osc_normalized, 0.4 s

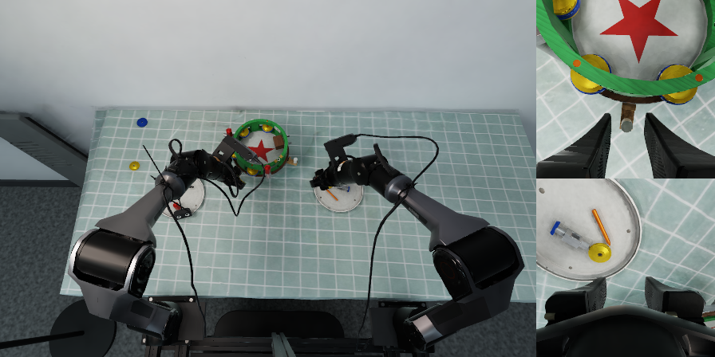R 371 -101 73, 28 26 -92, -42 90 13, 43. L 378 156 87, 35 -27 -90, -63 -78 -1, 29. Camera 36 50 851, 39 1 -92, 2 -100 0

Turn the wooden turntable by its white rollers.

[0.036, -0.060, -0.063, -0.212, 0.197, 0.102, 0.12, -0.003, 0.001, -0.007, 0.000, 0.000, 0.000, 0.39]
